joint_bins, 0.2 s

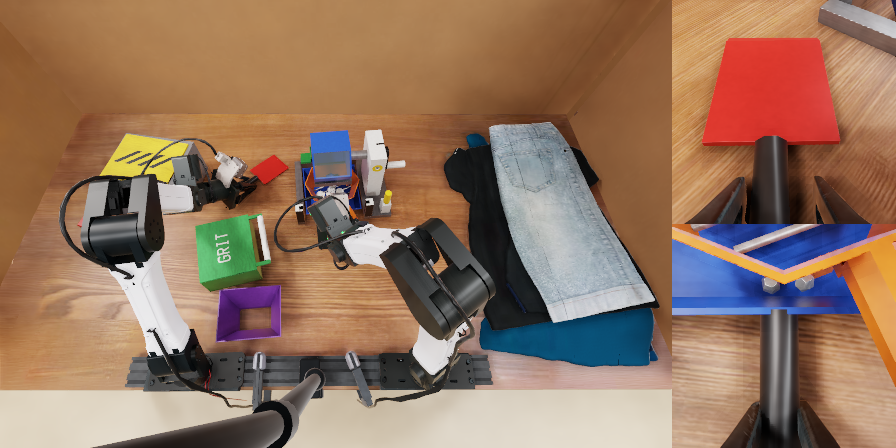R joints 37 104 48 -2 17 25, 346 -53 19, 59 7 -81, 11 -99 0, 16. L joints 5 127 66 12 43 37, 493 197 13, 58 -61 -54, -72 -69 1, 33. Camera -48 -50 805, 46 0 -89, 0 -100 0

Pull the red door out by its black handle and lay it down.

136 115 114 127 132 136 0 133 110 125 107 130 134 91
